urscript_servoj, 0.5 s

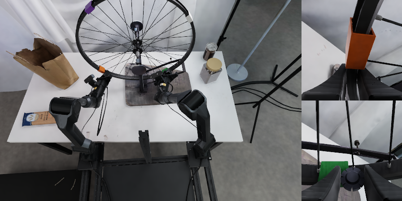R joints 42 113 -54 69 -60 -76, 440 -142 172, 94 -24 -23, -4 -77 64, 28. L joints -11 102 -32 3 -55 -46, 432 224 181, 97 -19 -17, -2 -72 70, 13. Camera -192 -48 1021, 46 1 -89, -2 -100 -2
servoj([0.7264, 1.9733, -0.9453, 1.2122, -1.0395, -1.3212]) # right
rq_move(183) # right
servoj([-0.1918, 1.7729, -0.5551, 0.0539, -0.9657, -0.8081]) # left
rq_move(221) # left

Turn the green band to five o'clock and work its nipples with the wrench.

servoj([0.7956, 2.0015, -0.9638, 1.2739, -1.0647, -1.2224]) # right
rq_move(255) # right
rq_move(232) # left
